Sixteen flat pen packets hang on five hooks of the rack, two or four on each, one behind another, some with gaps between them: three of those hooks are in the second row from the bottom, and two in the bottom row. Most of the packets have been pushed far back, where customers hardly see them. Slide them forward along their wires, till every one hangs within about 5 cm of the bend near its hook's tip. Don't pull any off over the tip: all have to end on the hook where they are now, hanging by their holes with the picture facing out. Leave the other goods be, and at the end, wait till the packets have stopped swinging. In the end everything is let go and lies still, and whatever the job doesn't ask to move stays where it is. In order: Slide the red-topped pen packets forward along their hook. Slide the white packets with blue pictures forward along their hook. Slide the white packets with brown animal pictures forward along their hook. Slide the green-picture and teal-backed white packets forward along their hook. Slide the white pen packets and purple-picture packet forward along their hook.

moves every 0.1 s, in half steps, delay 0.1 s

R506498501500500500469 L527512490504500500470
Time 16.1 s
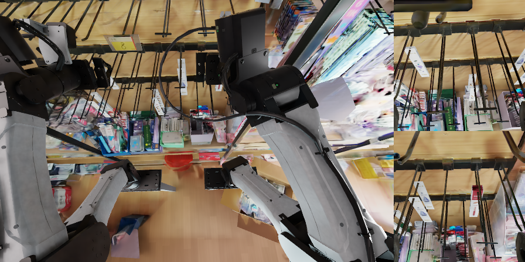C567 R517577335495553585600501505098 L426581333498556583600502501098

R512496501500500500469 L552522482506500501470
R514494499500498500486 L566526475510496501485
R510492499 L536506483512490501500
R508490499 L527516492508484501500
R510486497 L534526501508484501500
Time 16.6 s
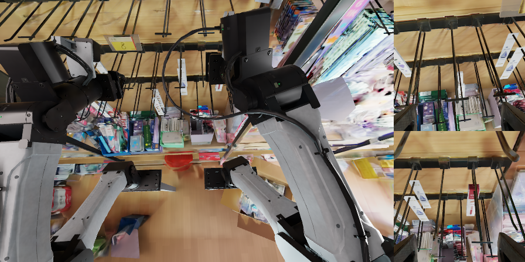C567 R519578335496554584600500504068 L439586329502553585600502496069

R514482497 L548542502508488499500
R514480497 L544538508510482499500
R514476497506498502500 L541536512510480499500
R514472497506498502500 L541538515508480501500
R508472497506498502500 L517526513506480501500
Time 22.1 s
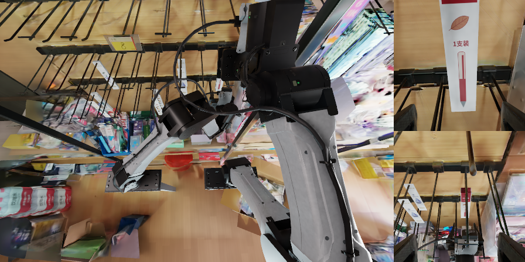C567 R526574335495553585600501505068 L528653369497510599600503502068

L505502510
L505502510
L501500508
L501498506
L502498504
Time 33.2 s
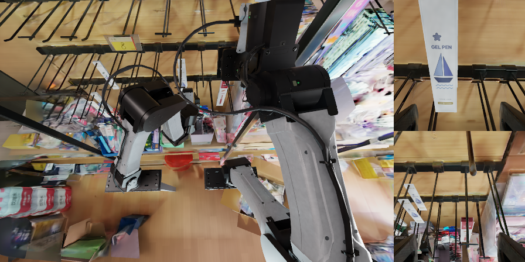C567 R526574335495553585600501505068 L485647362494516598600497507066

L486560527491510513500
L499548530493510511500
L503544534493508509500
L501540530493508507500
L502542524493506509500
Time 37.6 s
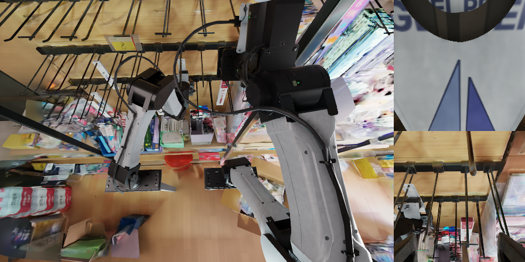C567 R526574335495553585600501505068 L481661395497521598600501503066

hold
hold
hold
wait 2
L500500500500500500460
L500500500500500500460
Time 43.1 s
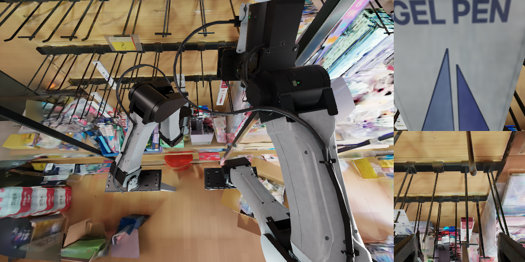C567 R526574335495553585600501505068 L482657361497522597600503503031

L501496486
L501498488
L503498492
L502496496
L502496498
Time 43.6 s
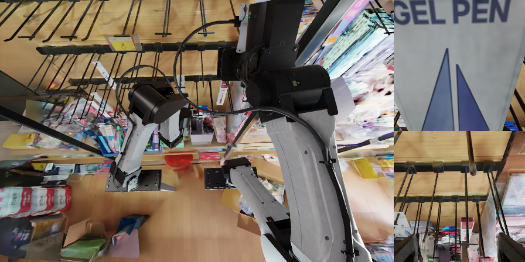C567 R526574335495553585600501505068 L482657360496523597600503503031

L502496498
L502496498
hold
hold
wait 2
L502500500500500500537
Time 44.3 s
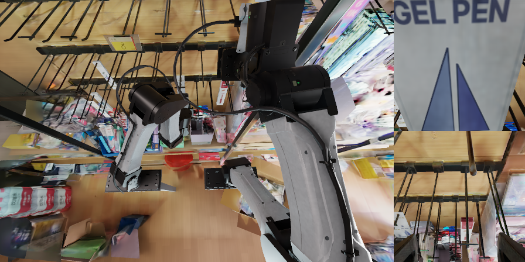C567 R526574335495553585600501505068 L482657359497522597600503503031

L502500502500500500537
L502502500498500502522
L504502500
L504502500
L504502500
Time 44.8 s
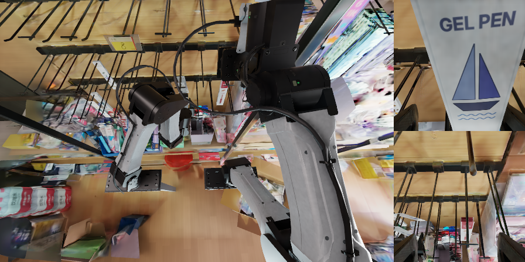C567 R526574335495553585600501505068 L482657359496522598600503504066

L504502472494502499500
L505500442492502499500
L503498418488500499500
L495502437490498499500
R484524497 L476496456488494497500
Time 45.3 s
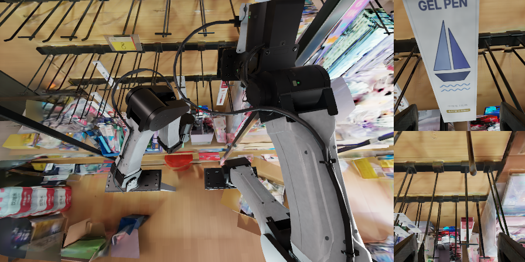C567 R526574335495553585600501505068 L484656349499528596600504500066

R468550495 L457498464480494498500
R458568492 L451492462476496496500
R474550494502508500500 L464488473483498493500
R480548494504512500500 L464496479481500490500
R476550496506512501500 L449508482474500494500
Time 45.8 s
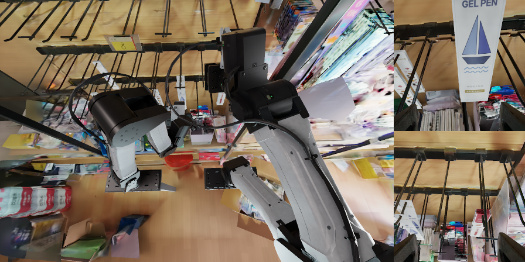C567 R517586335492554584600500510068 L477654341497541591600506501066

R470564493504512500500 L442508479470500495500
R482548496502512500500 L459506485476502494500
R482548496504514500500 L459512485477504492500
R476550500506512501500 L450522480472504494500
R466566497504512498500 L436526473466504495500
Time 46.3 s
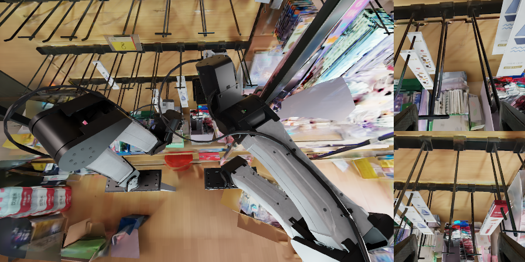C567 R508598334492552585600500510068 L465655338494556583600505504066

R480552498502512498500 L458520480474506496500
R480552498502514498500 L458524480474508496500
R476554498504514500500 L446534473470508497500
R468564495504512500500 L432538468468508499500
R480552496504512498500 L454530474474512498500
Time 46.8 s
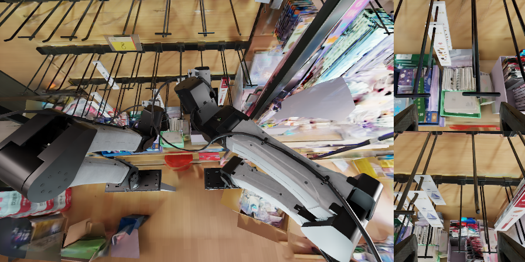C567 R499612333493553585600498509068 L451658334493570571600502508066

R482552496506512499500 L458534476476514498500
R476554498506512501500 L450540476476512496500
R470568493504512498500 L436546471474512498500
R480552494504512498500 L456542472478514498500
R481552492506512499500 L460546477482516496500
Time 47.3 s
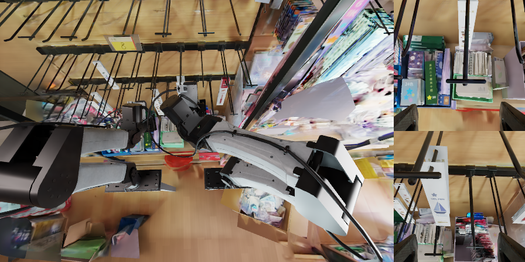C567 R491625332496552585600496507068 L437662331493577563599501510066

R476554494508512501500 L454552478486516495500
R473568492506510499500 L442556479488514495500
R485552493506510499500 L462548479488516495500
R485552491508510499500 L465546485494518496500
R479554490510510501500 L456542496502518496500
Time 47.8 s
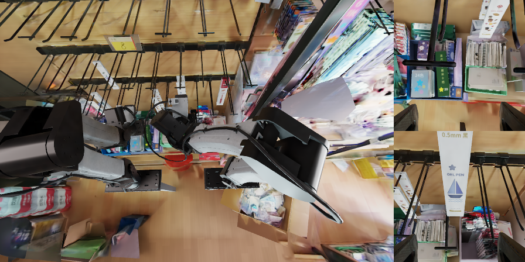C567 R484636331497550587600497505068 L424668330494579560599500510066

R477570488508510497500 L444548495504516494500
R489554491506510497500 L464540495502518494500
R487552493508510499500 L464534503510518495500
R476550496512510503500 L453532508518518498500
R470564493510508501500 L444542503520516496500
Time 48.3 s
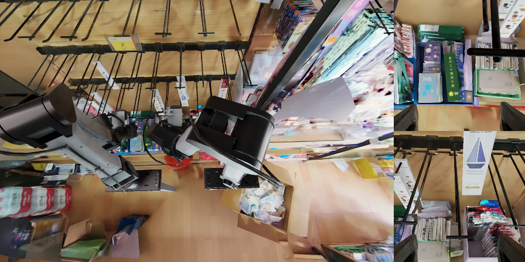C567 R479652328499549587600494504068 L411676329495576565599499510066

R474542498510508503500 L466536501516516495500
R469538505511508507500 L468536499520518496500
R463544511513508509500 L462540501524518498500
R459562509512506505500 L448548496528516498500
R471546506510506501500 L470538497522516496500
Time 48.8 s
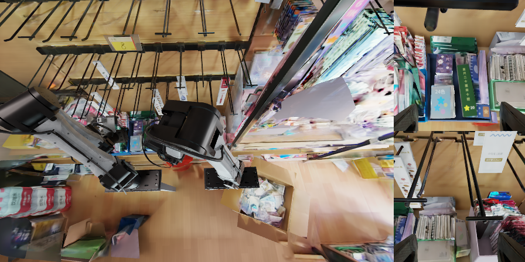C567 R472666328500546589600496503068 L397684329495567574600498509066

R469544511512506503500 L474538500524518496500
R462544521516506505500 L468540503528518498500
R458560523516504501500 L456550500530514501500
R473546516512504497500 L474540498524514498500
R472544518512504495500 L476538504524516498500
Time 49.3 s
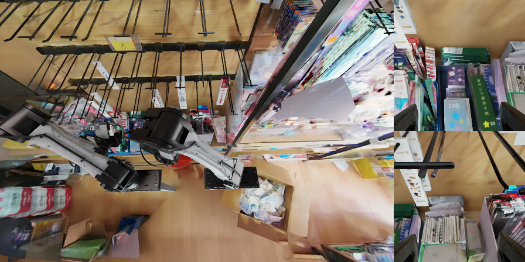C567 R465679331499542591600498502068 L385692330496555583600498506066

R462544525516504497500 L469540509526516498500
R457556529518504498500 L459550509528514498500
R474546522515504493500 L478542502522512496500
R476542526515504493500 L479540508523512494500
R469542537516504495500 L473540516523512494500
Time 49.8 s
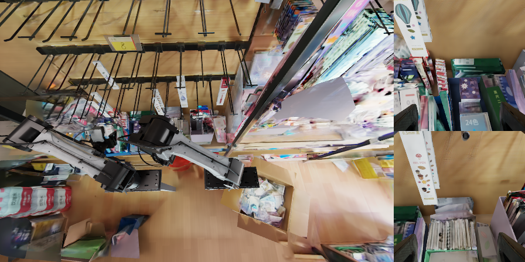C567 R456689336498535594600500502068 L374699333498543590600501502066

R464554543516504495500 L460546521525510494500
R481544533511504491500 L475538512519508492500
R485540541511504491500 L482538519519506490500
R478536552512504495500 L479538530523506490500
R473546562512504495500 L473544540523504486500
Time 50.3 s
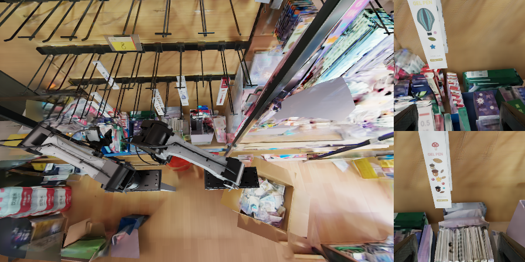C567 R447699344497527596600502503068 L361704341497530595600507500066

R484540547509502493500 L490542527518504481500
R484536551507500493500 L505538541518504481500
R479534560508498495500 L507538555519502484500
R474536572508496497500 L509544563520500482500
R483534557504496494500 L510546545512498479500
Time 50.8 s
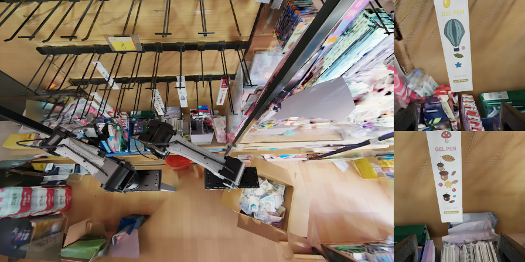C567 R443706356498520598600502502068 L354707353498514599600508501066

R490524549502496494500 L509542535506496478500
R490514545500496496500 L505532531503496484500
R492512544 L507528531501498488500
R497512538 L512530525501498490500
R497514530 L515536515499498492500
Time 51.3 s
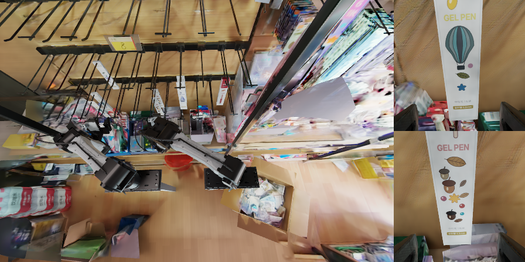C567 R441708366497519598600500503068 L353707363498508600600503502066

R498514524 L515540507497498490500
R498514520 L516540505497498492500
R498514520 L516538505497498492500
R500512520 L516538505497500492500
R500512520500498498500 L518540504497500492500
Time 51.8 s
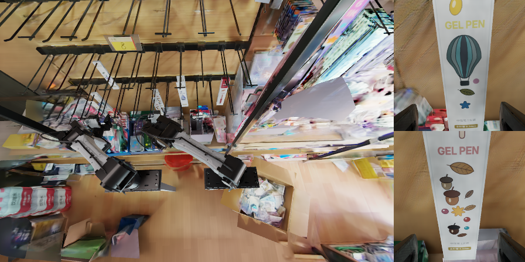C567 R440709370497519598600500503068 L352707367497508600600502503066

R503512516 L516540499497500494500
R503512510 L519540494495500494500
R502510504 L517540489495500494500
R502508502 L517538487497500494500
R502508502 L517538487497500494500
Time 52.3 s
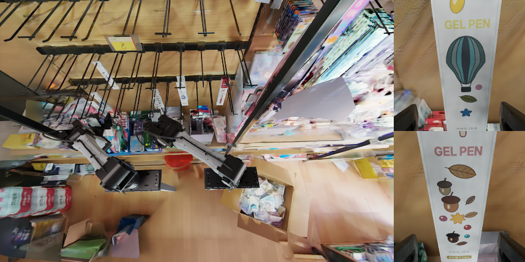C567 R440709372496519598600499504068 L352708368497508600600501503066

R502508502 L519538488497500494500
R502508502 L517532487496500496500
R502506502 L511516493
R502502502 L502502498
hold
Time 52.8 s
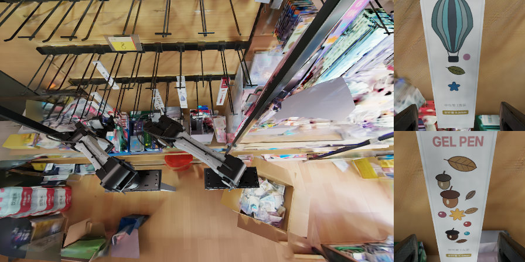C567 R440710372496519598600499504068 L354712367497510599600498504066

hold
hold
hold
hold
hold
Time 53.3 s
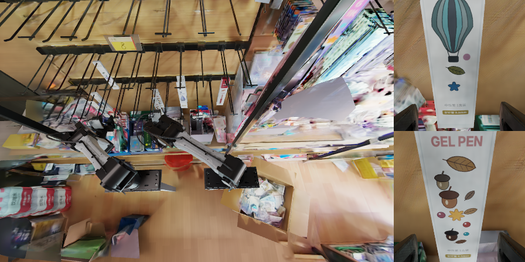C567 R440710372496519598600499504068 L354712367497510599600498504067

hold
hold
hold
hold
hold
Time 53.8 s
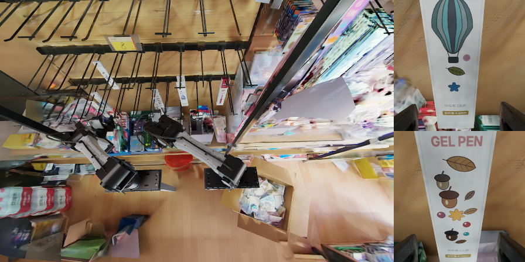C567 R440710372496519598600499504068 L354712367497510599600499504066

hold
hold
hold
hold
hold
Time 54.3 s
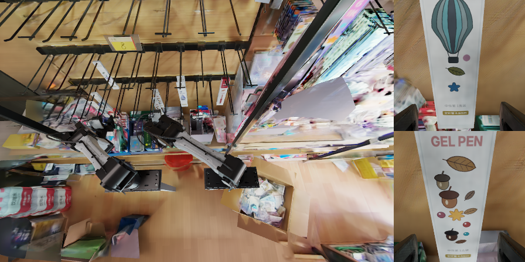C567 R440710372496519598600499504068 L354712367497510599600499504067

hold
hold
hold
hold
hold
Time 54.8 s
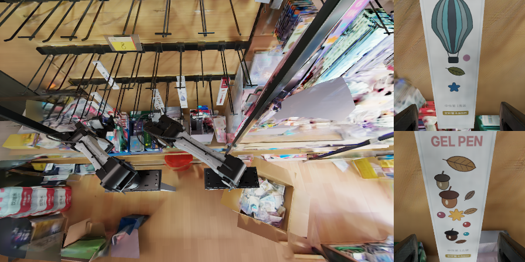C567 R440710372496519598600499504068 L354712367497509599600499504067

hold
R499504530 L498502528
R499508560 L495506558
R502510576 L492508576
R505514559 L495512560
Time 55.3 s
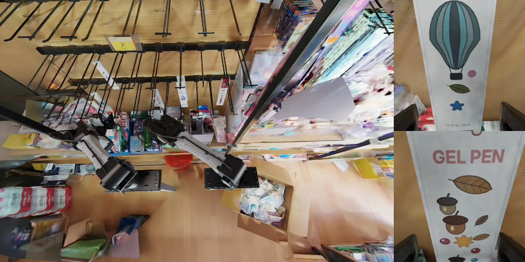C567 R440710380497519598600500503068 L354711375498509600600500502067

R500512544 L494516544
R495510534 L493518536498496496500
R491506529 L493516536498496496500
R496504526 L497512532
R500506522 L498512526498496496500
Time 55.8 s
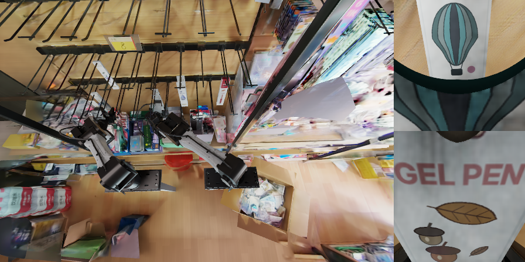C567 R439711389497519598600499503068 L353713384498509600600501502067

R500508518 L496512520498496496500
R501508514 L497512516499496494500
R501508512 L497514516499498494500
R501506512 L499512516499498494500
R501506512 L501512516
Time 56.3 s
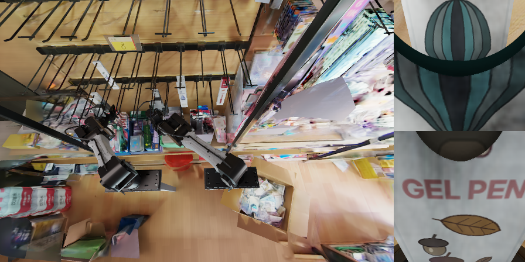C567 R439711393497519598600499504068 L352713388498509600600501502067

R501506508 L501512510
R502508502 L500510504
R502508498 L500512500
R502510496 L498512500
R502510496 L498510500
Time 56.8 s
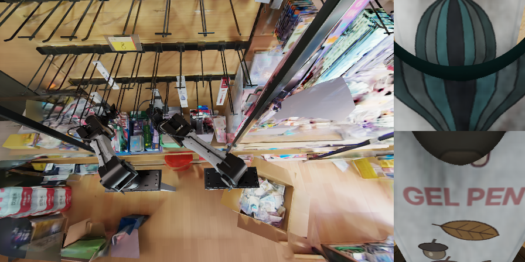C567 R439710395496519598600499504068 L353713389498509600600501502067

R502510496 L500510498
R502508498 L500510498
L500506498
L500504500
hold
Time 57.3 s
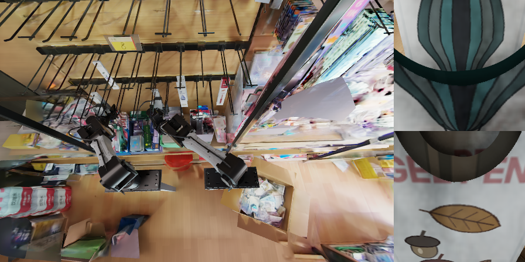C567 R439712394496520598600499504068 L353715389497510599600499503067

hold
hold
hold
hold
hold
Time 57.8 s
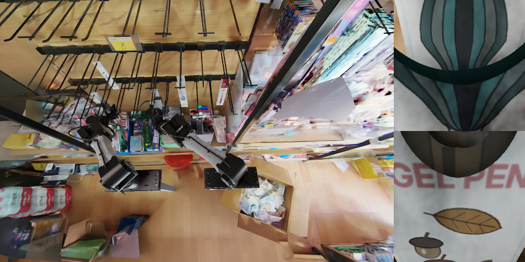C567 R439712394496519598600499504068 L352714389497510599600499503067

hold
hold
hold
R500500500500500500460 L502500500500500502460
R500500500500500500460 L502500500500500500460
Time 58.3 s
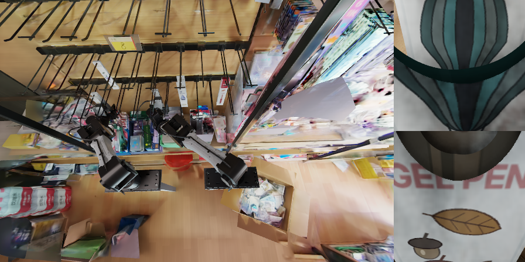C567 R439712394496519598600499504046 L352714389497510599600499503046

R500500500500500500476 L502500500500500500476
R500500498500500500490 L498502498500500500490
R500500500502500500491 L496502498500500500490
R500500498500500500491 L496500498500500500491
R500494496 L496496496
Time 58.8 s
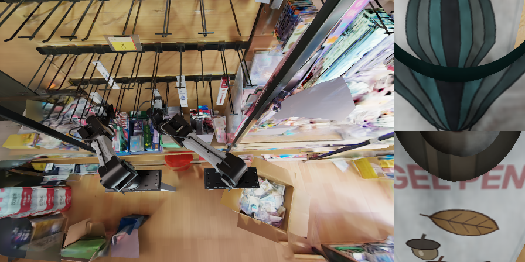C567 R439712394496519598600499504032 L353714390497509600600499503032

R501490494 L499490494
R500490472 L501490464
R498490450 L501488436
R501490440 L499488422496500500490
R500488432 L497488413
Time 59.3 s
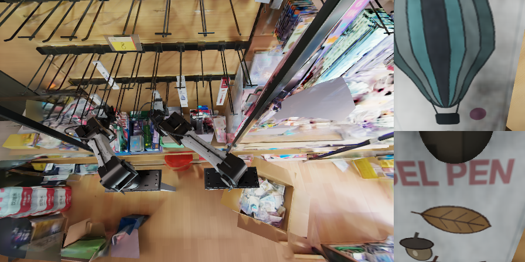C567 R441711389495519598600498506031 L354714382496509599600498505032

R500488426500506502490 L499488412
R500490426500506502490 L499486414498504502490
R500490426500506502490 L501488412496506502490
R502490428 L503488416498506502490
R502490434 L503488422498506504490
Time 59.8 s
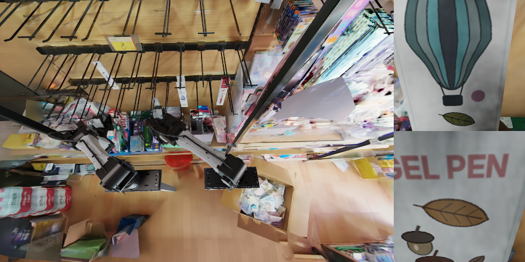C567 R441711376495519598600498505031 L355713365495511599600497505032

R501492446 L501488438
R502492452 L501490460
R502492454 L500490478
R500492456 L501490488
R499492460 L501492490
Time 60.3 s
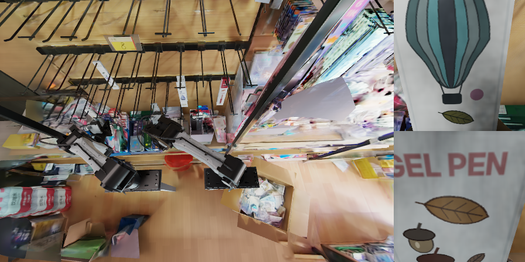C567 R442710368496519598600498504031 L355712358497511599600498504032

R501492464 L499492490
R501494466 L499492490
R501494468 L499492492
R499494468 L498492498
R501494470 L498492502
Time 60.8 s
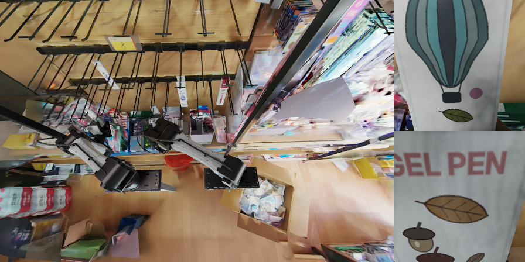C567 R442710363496518598600498504031 L355712357497511599600498503032

R500494476 L498492504
R500494480 L498492504
R499494484 L498492504
R499494484 L496492504
R499494486 L496494504
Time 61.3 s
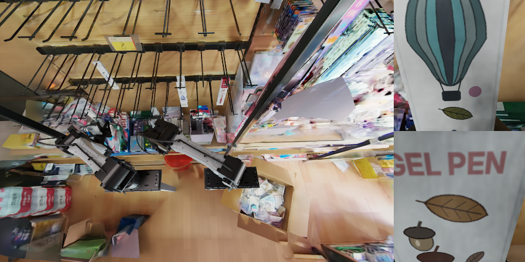C567 R442710362496518598600498504031 L356712357498512599600498503032

R499494486 L496494504
R499494490 L496494504
R499494494 L496494504
R498494498 L496494504
R498496502 L496494504
